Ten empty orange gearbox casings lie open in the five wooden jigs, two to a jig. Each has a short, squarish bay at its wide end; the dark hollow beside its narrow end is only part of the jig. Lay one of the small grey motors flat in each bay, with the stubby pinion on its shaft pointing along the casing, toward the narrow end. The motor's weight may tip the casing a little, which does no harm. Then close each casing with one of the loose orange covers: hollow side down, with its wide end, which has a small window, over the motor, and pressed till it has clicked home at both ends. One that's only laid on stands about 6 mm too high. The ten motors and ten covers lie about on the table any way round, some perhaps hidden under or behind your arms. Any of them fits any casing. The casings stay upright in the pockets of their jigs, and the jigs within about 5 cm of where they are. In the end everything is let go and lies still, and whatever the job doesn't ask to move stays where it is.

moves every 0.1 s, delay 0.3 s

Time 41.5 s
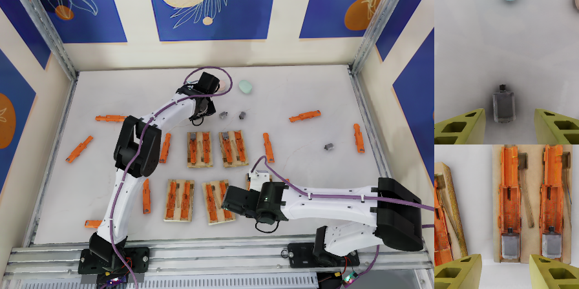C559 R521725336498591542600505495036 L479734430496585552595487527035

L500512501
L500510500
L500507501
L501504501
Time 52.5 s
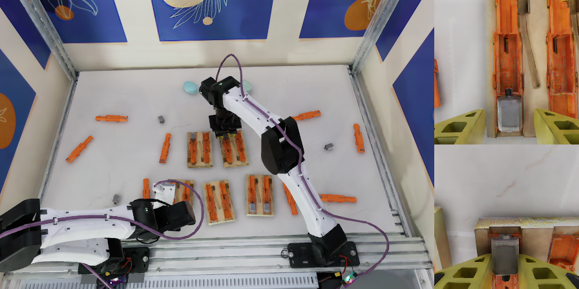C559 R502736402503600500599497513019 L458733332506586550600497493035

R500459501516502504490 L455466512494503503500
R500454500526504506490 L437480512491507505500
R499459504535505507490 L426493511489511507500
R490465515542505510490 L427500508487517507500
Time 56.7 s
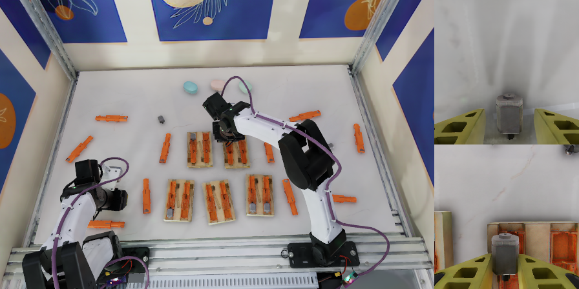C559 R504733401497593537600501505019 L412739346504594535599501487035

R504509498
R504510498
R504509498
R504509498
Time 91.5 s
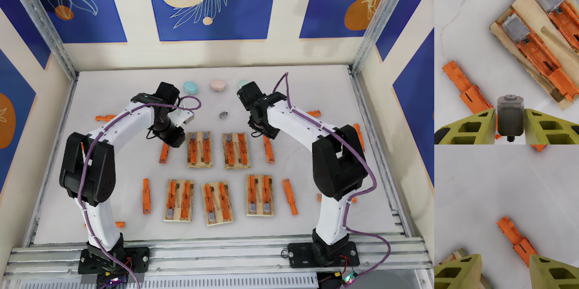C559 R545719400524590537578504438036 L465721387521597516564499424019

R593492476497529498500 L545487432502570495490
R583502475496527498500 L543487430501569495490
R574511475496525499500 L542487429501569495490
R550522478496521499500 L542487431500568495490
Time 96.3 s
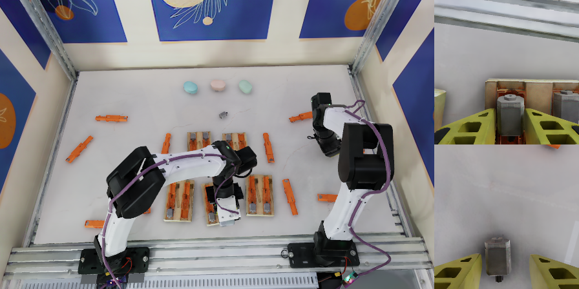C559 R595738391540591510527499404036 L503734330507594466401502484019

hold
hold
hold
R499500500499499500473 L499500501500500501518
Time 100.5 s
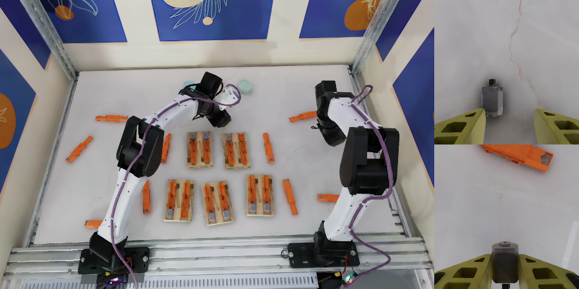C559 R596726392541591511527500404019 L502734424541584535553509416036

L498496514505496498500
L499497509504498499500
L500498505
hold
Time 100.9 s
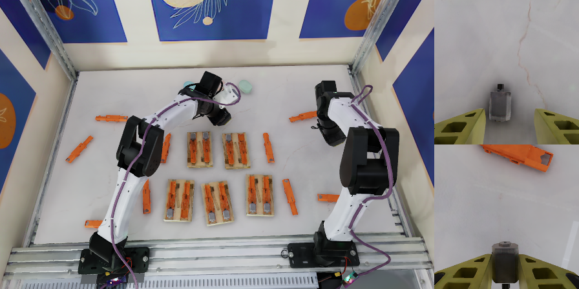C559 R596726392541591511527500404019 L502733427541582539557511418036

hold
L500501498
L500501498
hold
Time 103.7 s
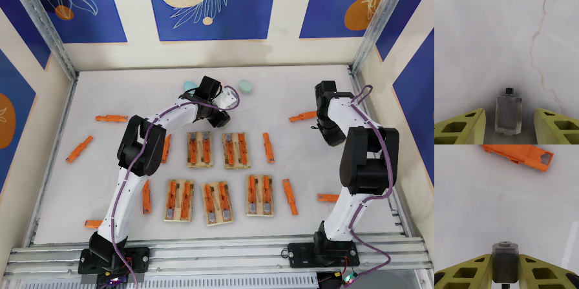C559 R596726392540591511527499404019 L501738429541581542558512419036

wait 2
R498494500500497500490 L500502499499500500474
R495488501500494500490 L500502499499500500474
R496488501501494500490 L500501499499500500486
R497489501501496500490 L500501499499500500491
R497489501502498501490 L499494499499500500491
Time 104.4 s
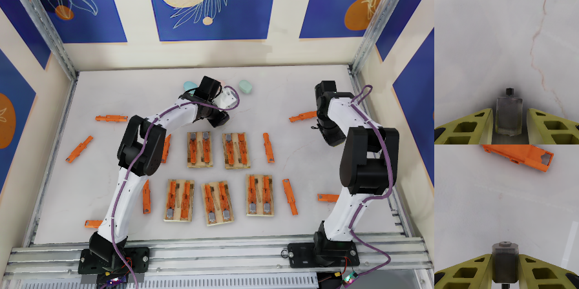C559 R596726392540591511528499404019 L501738429542581542557512419019

R497489501 L500488499499500500491
R484483503503493501490 L500474499
R471477505503486501490 L500460499499499500490
R450476508503477501490 L497445489500494499490
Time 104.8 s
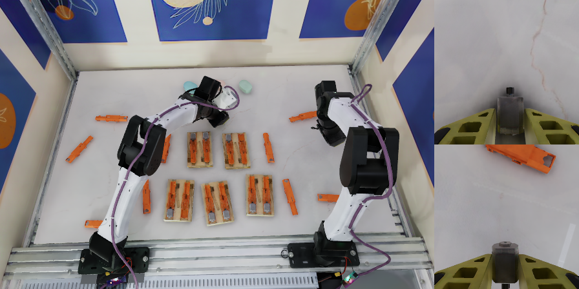C559 R596726392540591510531497405019 L501738429542581542557512419019

R437477509503471501490 L494435476499488498490
R425483509502466501490 L485439450498482498490
R420488509502463501490 L480436434500478496490
R416490511503461501490 L482442423503477495490
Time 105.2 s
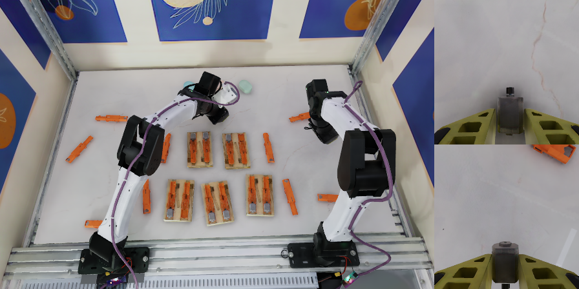C559 R583722395538591519548498412019 L500734427539583539560510420019

R415490513504460502490 L487449428507475493490
R414490516504460502490 L485458432508473492490
R412490519504459503490 L481464435508472491490
R415496521504461503490 L479465435509471491490
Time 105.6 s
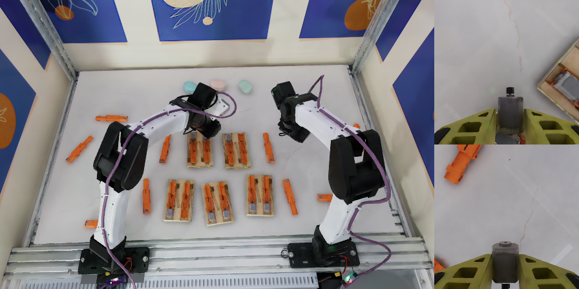C559 R560722396529591529576497435019 L491727405530587538571506430019

R418503518502462502490 L479465435509470491490
R434513514502467502490 L479467434509470490490
R446519513502472503490 L475472433508469491490
R466520510502481503490 L468479429505468492490
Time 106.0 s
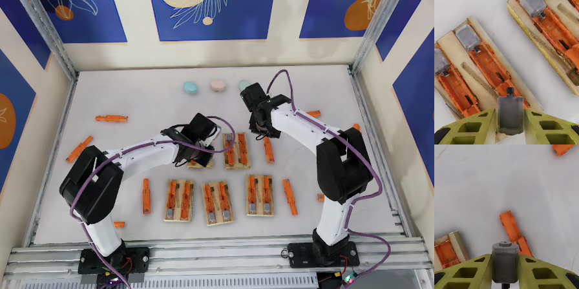C559 R531721400512591540597498475019 L484724375520587545586506449019

R479520508503488503490 L463483426504468494490
R486518505502493503490 L461492431503468495490
R490518502501496502490 L459500437504468496490
R490515502501497502490 L461513458504470497490
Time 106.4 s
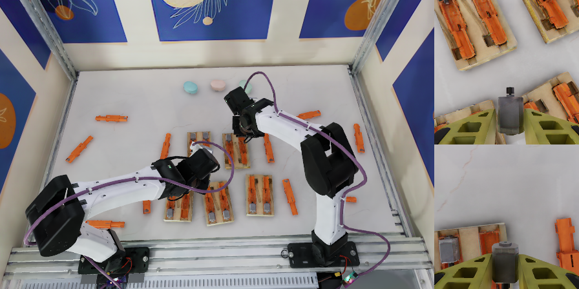C559 R520726402503591542600499497019 L480720351516584551595501468019

R492514501501498502490 L465521474505473497490
R492511500 L473518492506479497490
R492509500 L481514501507485498490
R492508500 L490508504507491498490
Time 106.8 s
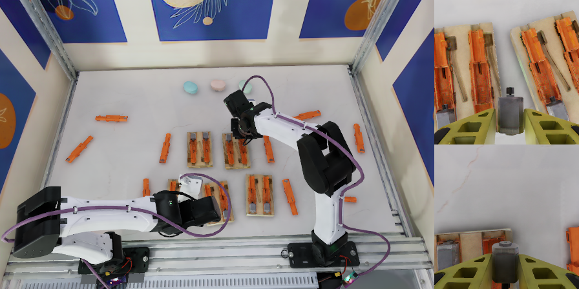C559 R519730403501590543600499499019 L474725332508585552599498488019

R493507499 L495504505507495497490
R493508499 L498501505507497496490
R494507498 L499499504506498497490
R496504499 L499495504506498497490
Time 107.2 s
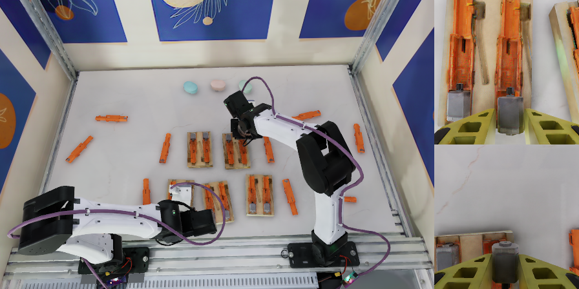C559 R519730403501590544600499499019 L469732331500585553600500499019

R498501500 L498493504506498498490
L497492504506498498490
L496492504506498499490
L495492503506499499490
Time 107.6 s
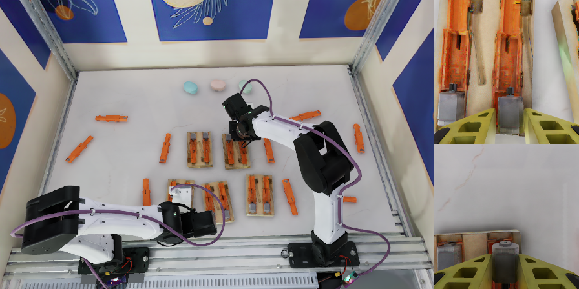C559 R518732403500590543600500501019 L470734331501585553600499500019

L496493503505499499490
L497493502504499499490
L499493502503499498490
L499495501
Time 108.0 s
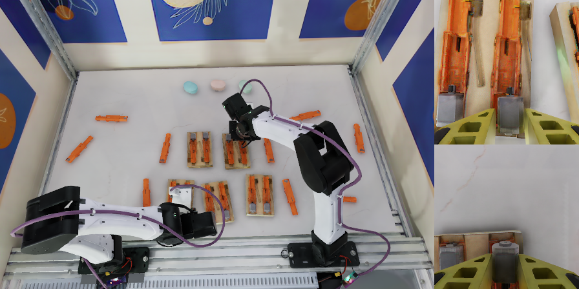C559 R517732403499590544600501501019 L469734332501583556600499500019

L498498500
L498500499
L498502499
L498502499
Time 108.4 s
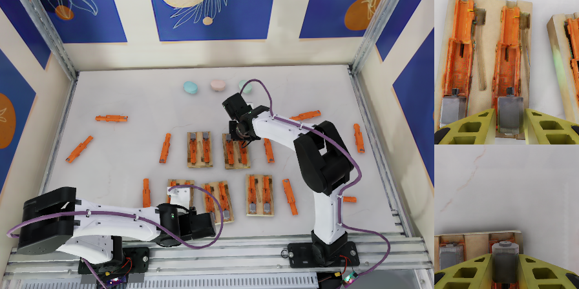C559 R517732403499590544600501501019 L470731332503581558600495501019

L498501499
L498501499
L498501499
L498501499
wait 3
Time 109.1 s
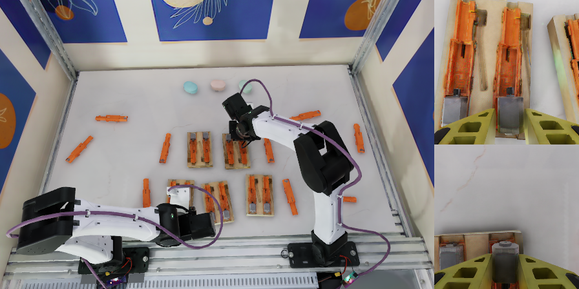C559 R517732403499590544600501501019 L469732332502581558600496501019

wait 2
R498500499500498500490 L501504498499504504490
R495500499500496499490 L501507497499508508490
R496501499500496499490 L500509497499508508490
R496502498500497499490 L499510497499506508490
R496505498 L500508498499504506490
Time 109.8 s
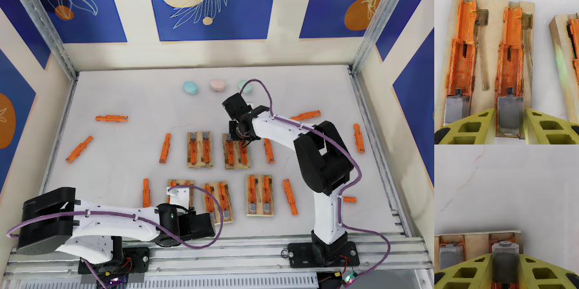C559 R517732403499590544600500501019 L469732332502581558600498500019

R496507498499498499490 L501506499499503504490
R497509497 L501504500499502503490
R497510497498499499490 L501503500
R497506498 L501503500
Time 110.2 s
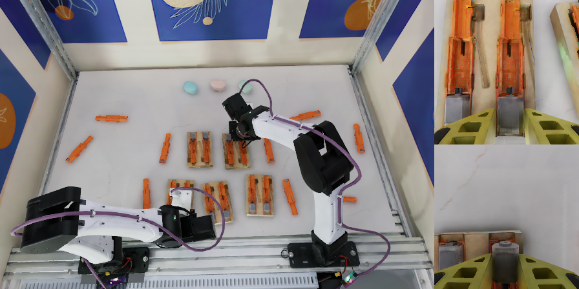C559 R517733403499590543600499503019 L469733331500582558600503496019

R496505498 L501503500
R496502499 L502503500
R496501499 L502502500
R496501499 L503500500
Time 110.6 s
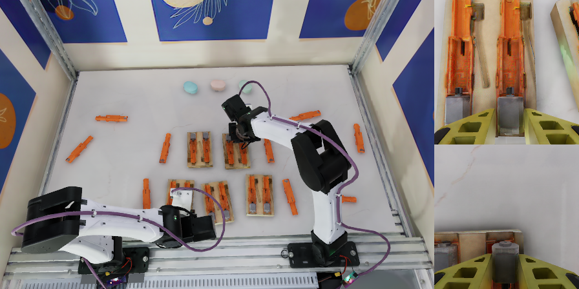C559 R518735402500591542600498503019 L468734331499582558600505495019

R496501499 L503500500
R496501499 L503500500
R497501499 L503500500
R498500500 L503500500
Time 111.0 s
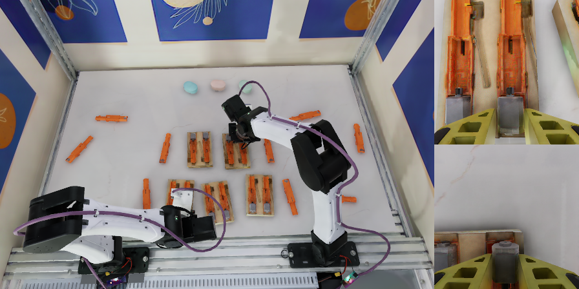C559 R517735402500591542600498503019 L468734331499582558600506494019

L503500500
L503500499
L503500499
L502500499
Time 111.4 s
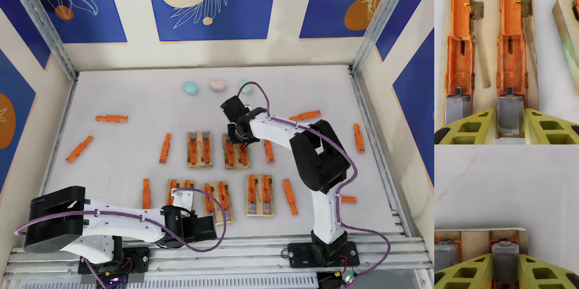C559 R517735402500591541600498504019 L468734331498582558600506494019

hold
R500499501500500500518 L502500500500500499518
R500499501500500500518 L502500500500500499518
R500499501500500500514 L502500500499500499513
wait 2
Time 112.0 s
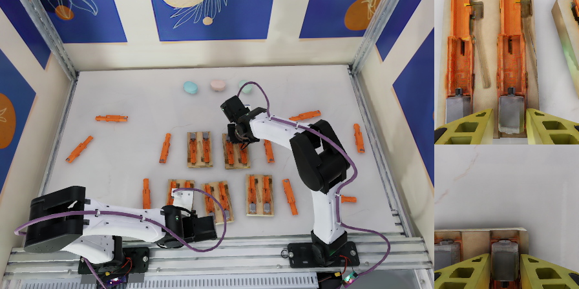C559 R517735402500591541600498504035 L469734331499582558600506494035

hold
R499493502502500501500 L503495499500500497500
R499488502503500501500 L505490500500500494500
R499477502503500501500 L504478500501500494500
R499465502503500501500 L504467501501500494500
R512455506500509502500 L489457508495497497500
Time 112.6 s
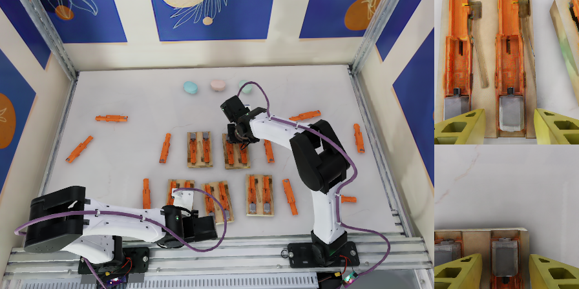C559 R517735402500591541600498504036 L469734331499582557600505494035

R527449508497519502500 L471455514488495501500
R555457514492532504500 L441468524478493505500
R580471517489542505500 L421481526470494507500
R597489517485548506500 L414500521466497507500
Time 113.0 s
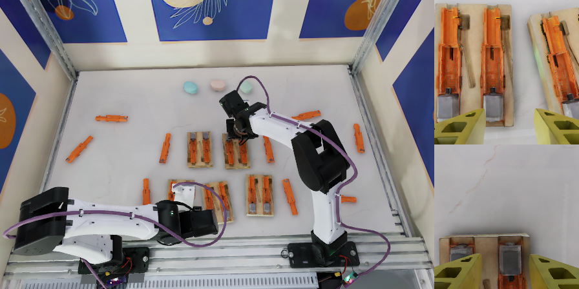C559 R515727405499591542600500501036 L471724334506585553600494498035

R598504513482550507500 L422509514463502504500
R590512511481549509500 L447522503467507499500
R586512509483548512500 L467531498470509497500
R580511507486547513500 L488531490480511496500
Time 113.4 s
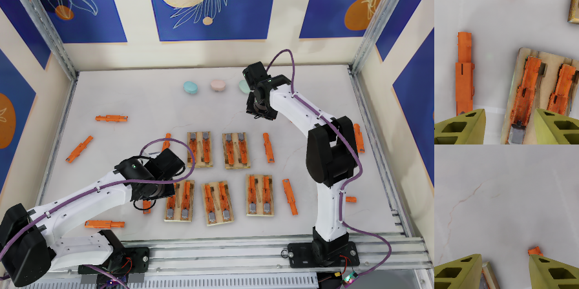C559 R541717418509593536590508457036 L445720348496596527598499520035

R576511505489545514500 L498525490488509496500
R557522500491539513500 L502518492496506497500
R541532495491534512500 L500517493498503499500
R520534489491523509500 L498515494
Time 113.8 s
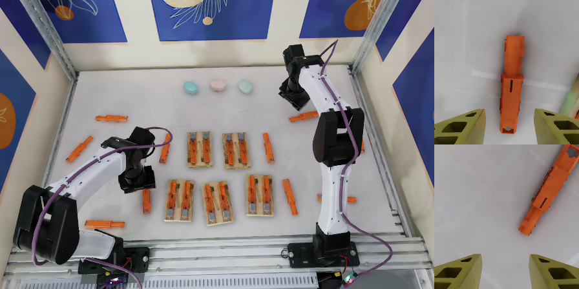C559 R569719428510596524558514420036 L436729349498600503599501516035

R505530489492514506500 L498513495
R499521490494508504500 L498509495
R500519491495505502500 L497507494
R502520490495504501500 L497506494
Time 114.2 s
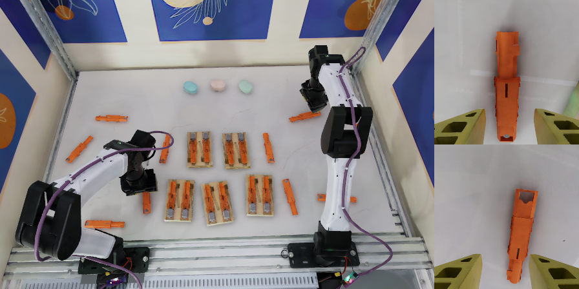C559 R581727429508598517534514407036 L437732349500600502599500514035

R502521489495503501500 L497505493
R502518489495502501500 L496505492497501501500
R502514491495502501500 L496505492497501501500
R502510491496502501500 L497504493
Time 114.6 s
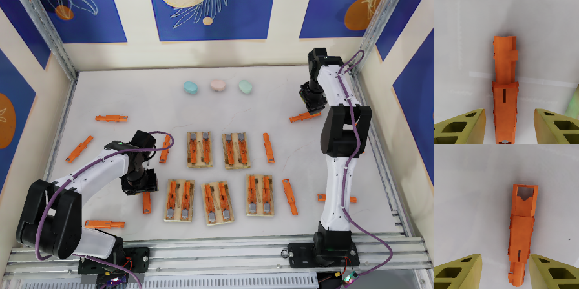C559 R580730429506598516531514406036 L437733350500600503599499514035

R502510491496502501500 L498503495
R503509491496502501500 L498501497
R503509491496502500500 L498501498
R503508491496502500500 L499500498
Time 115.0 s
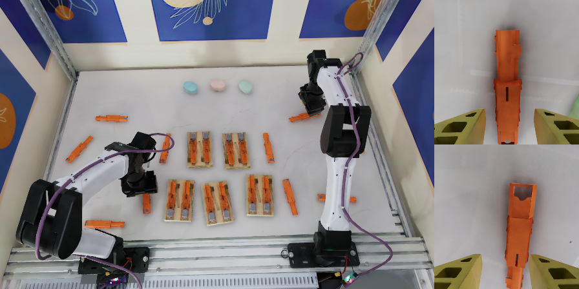C559 R580732429506599516530513406036 L437734348500600502599500513035

R502506493497501500500
R502504496
R501502498
hold
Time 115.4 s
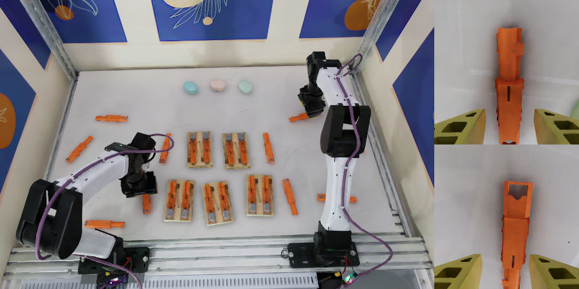C559 R580733428505599514530512405036 L436734348500600501599500513035

hold
R500504498 L500503498
R500508498 L500505497
R499509499 L500507497
R499505502 L501506500
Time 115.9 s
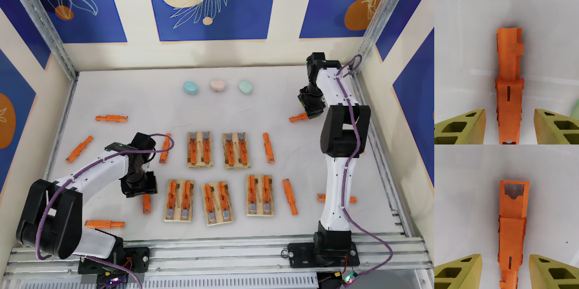C559 R580734427505599513530511405036 L436734348500600501599500513035

R500505504 L502506503
R501506504 L503506506
R501506503 L504507507
R500503504 L504505507503500499500
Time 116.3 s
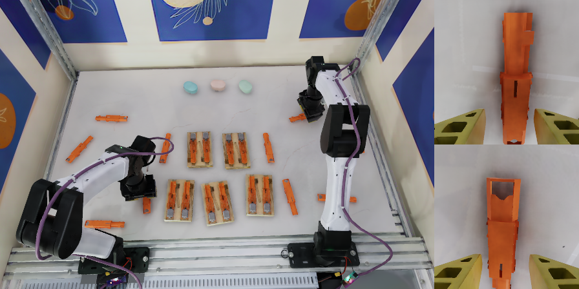C559 R580737426505599511529509405036 L436736345499600498599501513035

R500500504 L504503507503500499500
R500499504 L503501507503499499500
R500499503 L503500506503499499500
R500499503 L503500506
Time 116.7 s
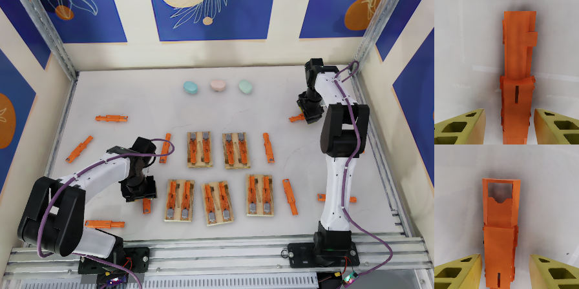C559 R580739426505599511529509405036 L436738346499600498599502513035

R500499502 L503500506
R501498502 L502500505
R501499501 L501500504
L501500502
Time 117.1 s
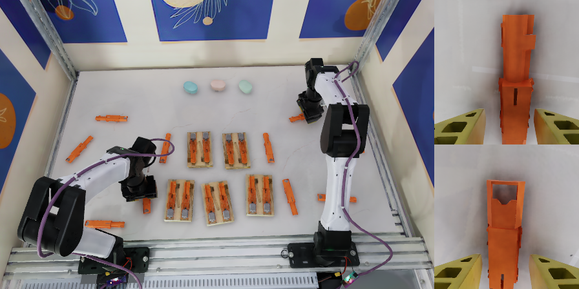C559 R580739426505599512529510405036 L436738346499600500599501513035

hold
hold
hold
hold
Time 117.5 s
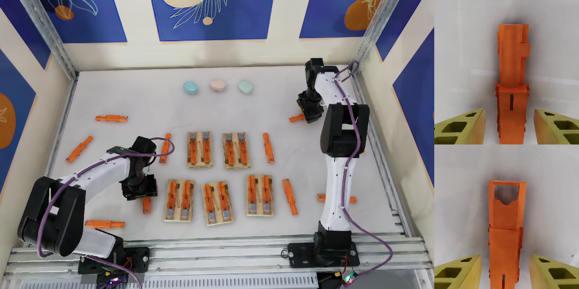C559 R580739426505599512529510405036 L436738347500600501599500513035

R500499500500500500474 L500500499500500500474
R500499500500500500474 L500500499500500500474
R500499500500500500486 L500500499500501500486
R500499500500500500489 L500500499500501500492
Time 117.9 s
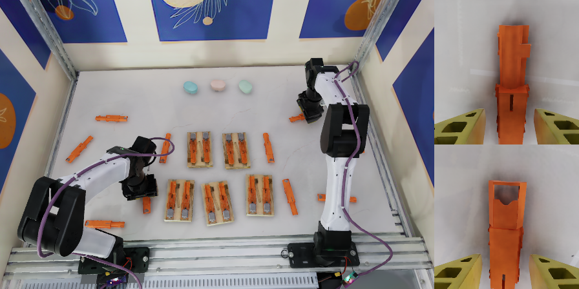C559 R580739426505599512529510405024 L436738347500600501599500514024

R500499500500500500489 L500500499500501500492
R500499500500500500489 L500500500500500500492
R500492500 L500494499
R500485500 L500489499
R499469500501498500490 L500476500
R499455500501496500490 L500463500
R485446489500484499490 L511450499501503500490
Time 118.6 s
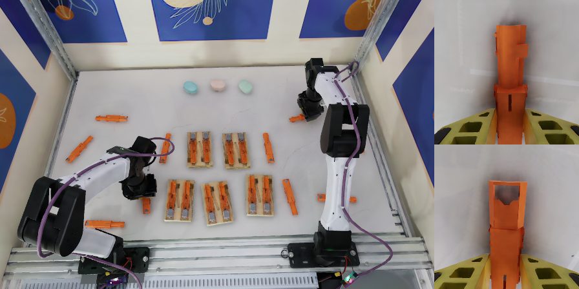C559 R580739426505599513529511405022 L436738347500600501599500514018

R470441478498472498490 L522444497501506499490
R447453461495461498490 L542456488499508500490
R427456454496453498490 L556469483498508500490
R416467448497449498490 L561485481497506501490
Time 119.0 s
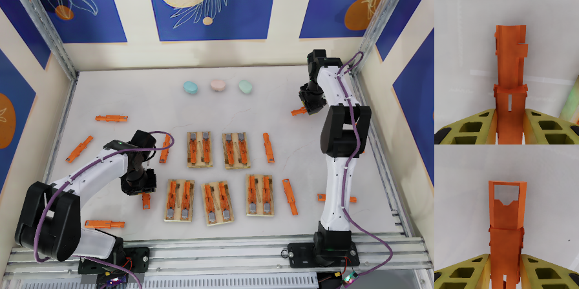C559 R579730427505599513537510408022 L440727349501600504599499510018

R417477447497448498490 L558495485497503501490
R421483450499449498490 L545505491498500501490
R424485454501450498490 L536510496500499500490
R427486459503452499490 L523512502
